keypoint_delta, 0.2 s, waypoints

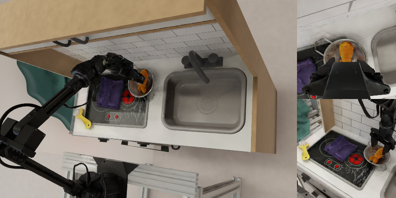R -422 633 238, 2 100 1, 93 -1 -38, 43. Camera 696, -50 84 22, 86 51 0

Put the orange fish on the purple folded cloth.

R503500502504500499494501501
